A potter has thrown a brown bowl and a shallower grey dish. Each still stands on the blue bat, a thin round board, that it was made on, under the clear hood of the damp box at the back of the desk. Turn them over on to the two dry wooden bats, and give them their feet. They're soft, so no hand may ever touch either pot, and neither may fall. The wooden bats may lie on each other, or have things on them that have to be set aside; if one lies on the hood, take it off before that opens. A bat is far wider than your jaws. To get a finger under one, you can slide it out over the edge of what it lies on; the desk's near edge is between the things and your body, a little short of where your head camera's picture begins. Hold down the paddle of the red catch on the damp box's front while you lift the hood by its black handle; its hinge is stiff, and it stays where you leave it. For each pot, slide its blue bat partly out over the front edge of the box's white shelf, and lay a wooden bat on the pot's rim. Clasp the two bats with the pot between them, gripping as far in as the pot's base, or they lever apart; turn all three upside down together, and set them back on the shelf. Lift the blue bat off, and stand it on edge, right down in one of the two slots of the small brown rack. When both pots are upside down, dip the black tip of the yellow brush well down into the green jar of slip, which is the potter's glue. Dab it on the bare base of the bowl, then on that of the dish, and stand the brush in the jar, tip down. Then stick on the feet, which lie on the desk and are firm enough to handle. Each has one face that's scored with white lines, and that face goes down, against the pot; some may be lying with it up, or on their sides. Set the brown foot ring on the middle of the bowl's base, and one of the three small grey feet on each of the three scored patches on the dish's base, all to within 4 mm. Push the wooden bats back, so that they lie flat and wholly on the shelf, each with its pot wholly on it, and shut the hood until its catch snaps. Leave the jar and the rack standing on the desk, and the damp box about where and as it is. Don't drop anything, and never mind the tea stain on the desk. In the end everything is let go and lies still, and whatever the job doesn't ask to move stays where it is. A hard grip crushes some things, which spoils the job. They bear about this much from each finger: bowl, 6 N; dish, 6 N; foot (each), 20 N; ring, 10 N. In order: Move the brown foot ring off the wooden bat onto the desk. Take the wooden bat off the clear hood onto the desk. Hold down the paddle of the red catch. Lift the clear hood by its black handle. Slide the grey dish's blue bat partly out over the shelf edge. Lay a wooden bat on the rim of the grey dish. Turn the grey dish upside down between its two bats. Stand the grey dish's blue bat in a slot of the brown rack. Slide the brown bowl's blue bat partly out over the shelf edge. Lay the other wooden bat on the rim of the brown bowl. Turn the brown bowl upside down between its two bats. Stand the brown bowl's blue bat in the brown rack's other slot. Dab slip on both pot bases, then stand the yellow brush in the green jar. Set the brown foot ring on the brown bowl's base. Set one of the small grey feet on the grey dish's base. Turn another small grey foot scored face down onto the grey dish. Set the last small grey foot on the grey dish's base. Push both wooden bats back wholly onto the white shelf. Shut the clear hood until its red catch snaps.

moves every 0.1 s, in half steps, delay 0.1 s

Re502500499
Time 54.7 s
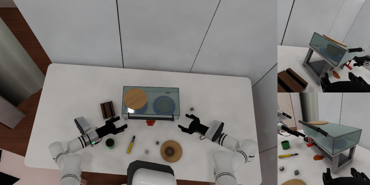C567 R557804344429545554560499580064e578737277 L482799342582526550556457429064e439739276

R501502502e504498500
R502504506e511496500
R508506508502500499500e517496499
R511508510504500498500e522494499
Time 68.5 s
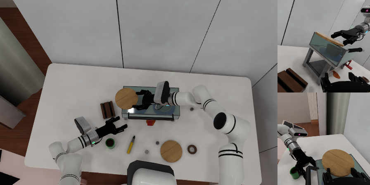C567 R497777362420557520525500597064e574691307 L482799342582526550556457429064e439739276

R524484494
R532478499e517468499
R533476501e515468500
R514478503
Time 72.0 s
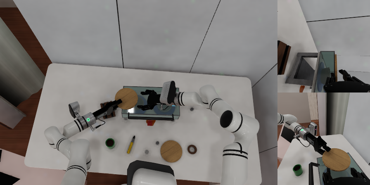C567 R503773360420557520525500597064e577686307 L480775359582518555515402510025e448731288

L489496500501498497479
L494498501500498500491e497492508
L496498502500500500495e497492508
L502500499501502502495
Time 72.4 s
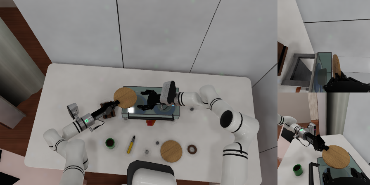C567 R503773360420557520525500597064e577686307 L479774359581514557511401509006e445731287

L499498503502500499495
hold
hold
hold
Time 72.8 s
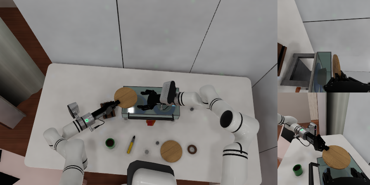C567 R503773360420557520525500597064e577686307 L479774359582514556511401508006e445731288

hold
hold
hold
hold
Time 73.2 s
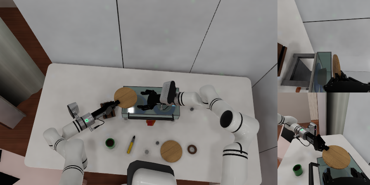C567 R503773360420557520525500597064e577686307 L479774359582514556511401508006e444731288

hold
L494490496
L488480492
L487476490
L492474491
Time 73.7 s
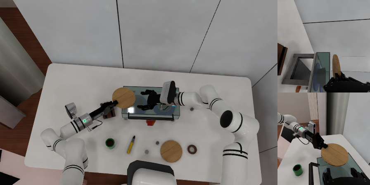C567 R503773360420557520525500597064e577686307 L477772358582514556512401508006e446731288

L491478493508486492495
L492482492513470486495
L491500478515460478495
L488506468518454471495e531520471
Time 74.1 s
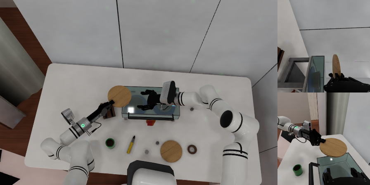C567 R503773360420557520525500597064e577686307 L473768357572504569504400502006e451733286

L478524444515450465495e496520471
L483530429514456466495
L475540411504460470495
L475546396500466474495
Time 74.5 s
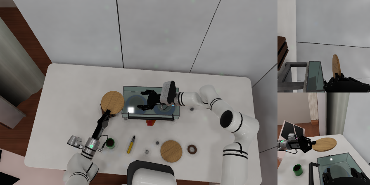C567 R503773360420557520525500597064e577686307 L467772346540481590483402487006e450739276

L481546391495476483495
L483548385489482490495
L490546387485486496495
L496546384480490500495
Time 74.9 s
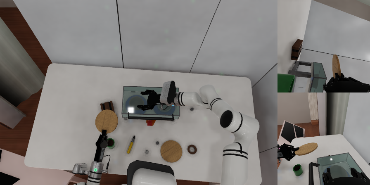C567 R503773360420557520525500597064e577686307 L463781324521481596475404486006e443746256

L495542387477492503495
L497542388475494508495
L497544392471496514495
L497548392469500518495
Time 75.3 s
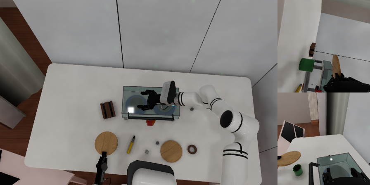C567 R503773360420557520525500597064e577686307 L463790301517498599481402502006e441747244

L496556404463504525495e460492474
L496562415458504529495e454490489
L498552444466508521495
L493542475475506517495
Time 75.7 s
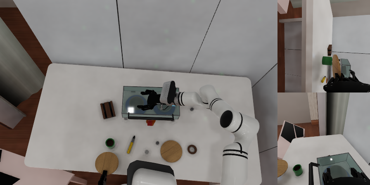C567 R503773360420557520525500597064e577686307 L463802282517528595500404528006e435745240

L496520495489504509495
L500504500e489498500
Le491498495
hold
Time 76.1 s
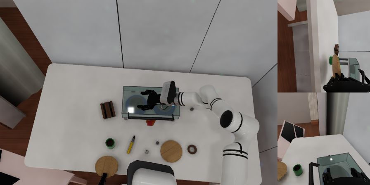C567 R503773360420557520525500597064e577686307 L462805280517536592506407535006e432745242

hold
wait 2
L501518502
L503536501
L502532499
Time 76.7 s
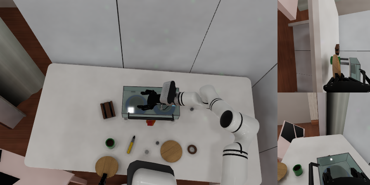C567 R503773360420557520525500597064e577686307 L462808280517536592506407535006e432745240

L504518498
L502508499e496496485
Le493496488
L500500496500502500514
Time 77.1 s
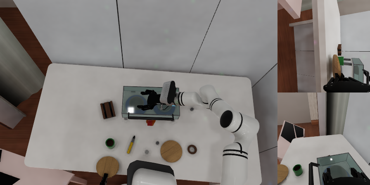C567 R503773360420557520525500597064e577686307 L462811280517536592506407535006e434745237

L497500499500500500514
L500512500496500502528
L498524501494500502519
L500528500492500501510e494498492
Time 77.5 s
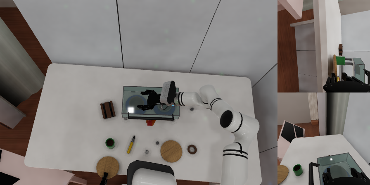C567 R503773360420557520525500597064e577686307 L462813280517537591507407537030e433744237

L500528500492500501500e492496492
L502530495492502501500
L499530498492500501500
L501516497
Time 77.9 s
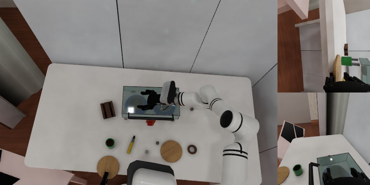C567 R503773360420557520525500597064e577686307 L462819280516543589508410542035e433744236

L502504499
hold
hold
R510490487490520507500 L497500488
R519478472478540516500 L495500474
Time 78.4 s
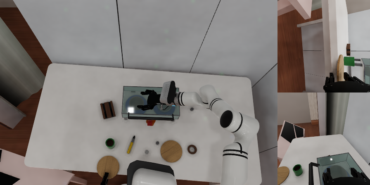C567 R503773360420557520525500597064e577686307 L462820279516544588508410543035e433744236

R540470461469558529468 L494500466
R553468457463570536468 L496500465
R567482447455572541480 L512492467503518512500
R569492442452570545500e604560407 L527482467507538521500
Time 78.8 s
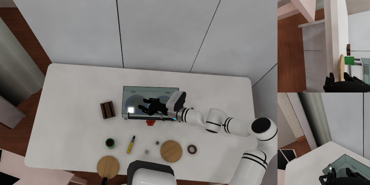C567 R506762351421543543557530576034e600685296 L461820273518544588511410543035e434744231

R566506437447566549500e562548426 L552464489512548528465
R552490445450568556500 L575450513518552536465
R550498450455566557500 L585446542520548531478
R545508448455562558500 L580452559521542528500e485498596
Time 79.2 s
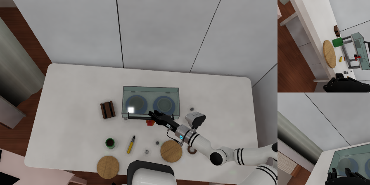C567 R517760339432534565563572529032e614698280 L474812271537543582545414524001e429743240

R544520455457562556500 L574458575523538527500e494492596
R542530462458562555500e490592421 L572462576524536526500
R539544479462560553500 L563468586526534526500
R534550494469558550500 L563472590526532526500
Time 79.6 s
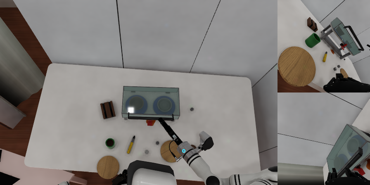C567 R526763332450532580536592485032e616713265 L487805284548539578564423498000e429743257

R526546504477544538500 L558474595529532527500
R517538508485530526500 L554476594529530527500
R509520507494516511500 L549478599532530528500
R499508498 L549480599532530530500e523454573
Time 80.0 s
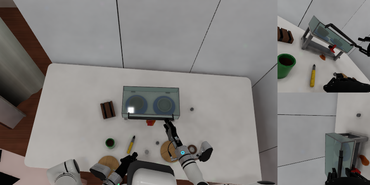C567 R532773333469535588500593463032e609727255 L500800306559534573575443466000e435736278

L546482602537528530500e525454563
L544482601539528529500
L546480596539528531500
L548480591542528532500
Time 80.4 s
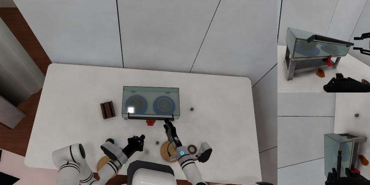C567 R532773333470535589499593463032e609728254 L510796326567530569575473439000e441727291

L540484568534522524500
L532486545525516518500
L519494518512508508500
L507496506
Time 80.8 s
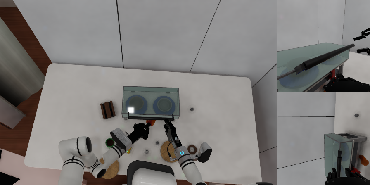C567 R532773333470535589499593463032e608728254 L516794338571526565568498427000e447722296

L504502498
hold
hold
hold
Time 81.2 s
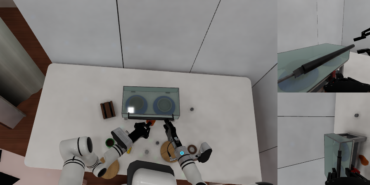C567 R532773333470535589499593463032e608728254 L517794339571526565567500426000e447723296

hold
R495506513 L502514499
R490512528 L502526499
R486512532 L500526496
R483512531 L502518495
R486508523 L501512497
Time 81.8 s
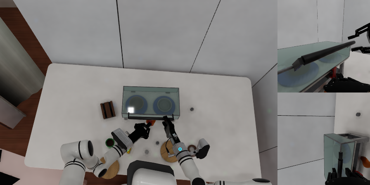C567 R531776338470535589499593463032e606729257 L517797339571525565568500426000e448726293

R489502516 L500512496
R494500507500500500485 L500510496e485504496
R497500503500500500486 L500508496e481502497
R498500501501500502492 L495508498
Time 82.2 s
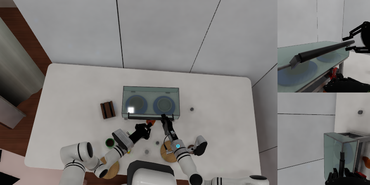C567 R529776340470535589499593463022e605730260 L518798338572524565567500426000e447727292

L494506501
L494506501
L494506502
L496504502
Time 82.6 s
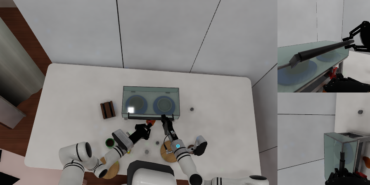C567 R529776340470535589498593463018e605730260 L518798338572525565567500426000e446727292

L496504502
L496504502
L496504502
R502494504497500499500 L496504502
R501488506494500501500 L496504502
R503478512492500501500 L496504502
R504474515491500499500 L496504502
R504462524488500498500 L496504502
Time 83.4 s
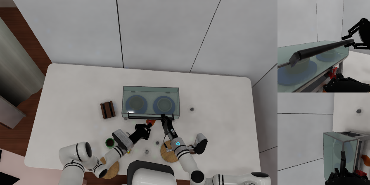C567 R529775341469540586498590457018e606727264 L518798338572525565567500426000e446727292

R504458529485500500500 L496504502
R506450539481500502500 L496504502e484500498
R506446545478500499500 L496504502e481502497
R506444554478500499500 L493496499
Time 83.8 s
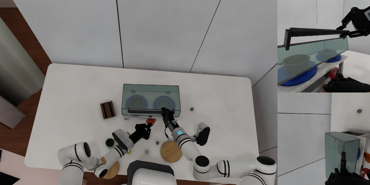C567 R529768346469550581496584446018e608719274 L518798339572525565567500426000e445727291

R505446557478498499500 L496486500
R505450563477498497500 L493476499500500500530
R508450569478500499500 L489472496500500500530
R507452573478502501500 L482474488502500499522
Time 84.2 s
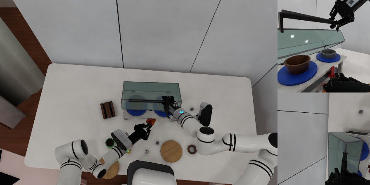C567 R529759357468567567497570429018e607692290 L516796337571527565567500426016e442725293

R506458576477502501500e462390529 L478472483504500498505
R505464578477502501500e452414529 L475474478
R501458582478504505500 L475474478
R497472564480504504500 L487482490
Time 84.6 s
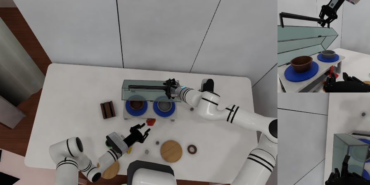C567 R531753372469579553499556417018e599675297 L511793333571527565567500426029e438722295

R492488547481504506500 L500488500
R489498531485502504500 L505490502
R489500520490500502500 L505490502
R490498507 L505490502
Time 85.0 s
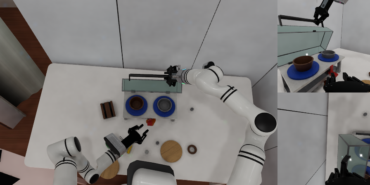C567 R532751381469584545496546411018e591675302 L509792332571527565568500426029e437722295

R492496501 L505490502
R494498501 L503494501
R496498500
R496498500
